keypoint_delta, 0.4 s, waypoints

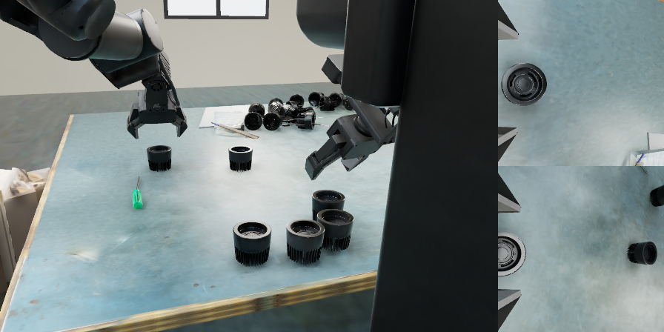R 146 267 716, -33 79 52, 85 0 53, 78. L -211 275 962, -15 79 60, 97 1 23, 88. Camera 371, 0 34 94, 100 -1 0

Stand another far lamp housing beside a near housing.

R501500500498501497505500502 L498520510505500502496500500
